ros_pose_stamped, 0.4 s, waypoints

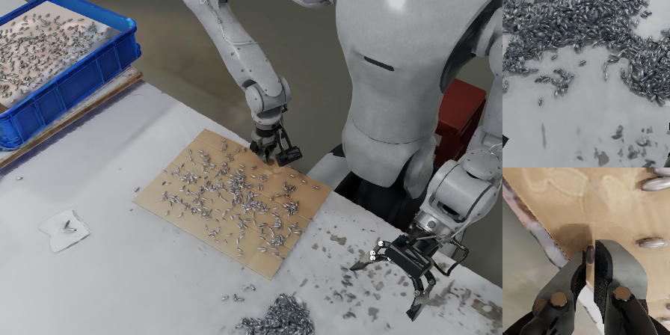R 140 -261 13, 0 0 -100, 94 -34 0, 5. L 458 244 246, 79 -11 -60, -15 -99 -1, 121. Camera 937 313 1069, -52 -41 -75, -63 78 1
right_pose: {position: {x: 0.1400, y: -0.2611, z: 0.0127}, orientation: {x: -0.820, y: -0.573, z: 0.002, w: 0.002}}
right_gripper: {position: 0.0051}
left_pose: {position: {x: 0.4576, y: 0.2445, z: 0.2465}, orientation: {x: 0.891, y: -0.068, z: 0.447, w: 0.029}}
left_gripper: {position: 0.1206}

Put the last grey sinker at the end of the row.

right_pose: {position: {x: 0.1390, y: -0.2614, z: 0.0335}, orientation: {x: -0.820, y: -0.573, z: 0.002, w: 0.002}}
right_gripper: {position: 0.0000}
